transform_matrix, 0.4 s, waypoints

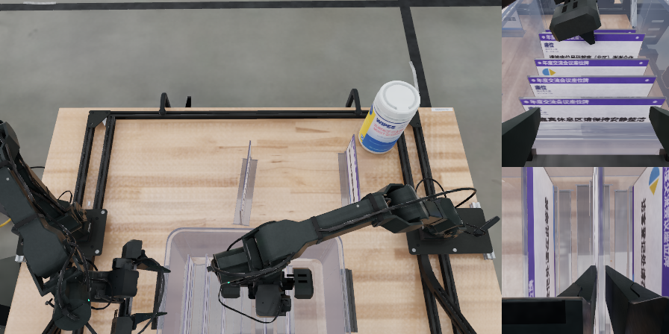R -185 -19 124, -33 1 -94, 1 100 0, 4. L -180 195 188, 0 -87 -49, -100 0 0, 79. Camera -312 16 1037, 44 0 -90, -1 -100 0
right matrix: -0.943 0.014 -0.332 -0.185 0.013 1.000 0.006 -0.019 0.332 0.001 -0.943 0.124; gripper: 0.004
left matrix: -0.003 -1.000 -0.003 -0.180 -0.485 0.004 -0.874 0.195 0.874 -0.001 -0.485 0.188; gripper: 0.079

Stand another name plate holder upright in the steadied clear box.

right matrix: -0.943 0.014 -0.333 -0.185 0.013 1.000 0.003 -0.021 0.333 -0.001 -0.943 0.104; gripper: 0.000
left matrix: -0.025 -1.000 0.002 -0.180 -0.516 0.011 -0.856 0.196 0.856 -0.022 -0.516 0.183; gripper: 0.080
